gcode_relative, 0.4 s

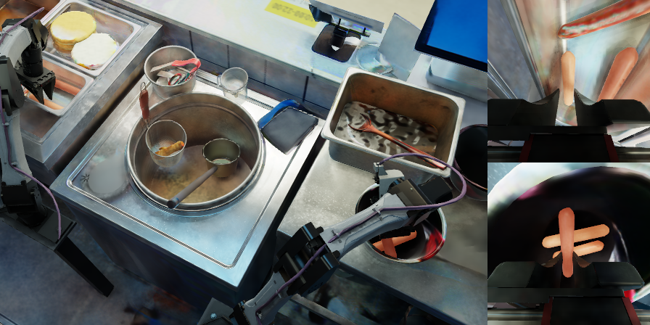R 354 -549 166, 31 13 -94, 55 -83 7, 20. L 324 562 71, -27 16 -95, 96 0 -27, 31. Camera -178 -437 1218, 45 24 -86, 47 -88 0

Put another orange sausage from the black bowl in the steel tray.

T1 G91 G1 X7.6 Y-5.5 Z92.3 A-4.6 B-7.9 C0.8 S0.2
T2 G91 G1 X3.1 Y-9.5 Z67.6 A3.2 B-7.2 C-1.6 S31.0
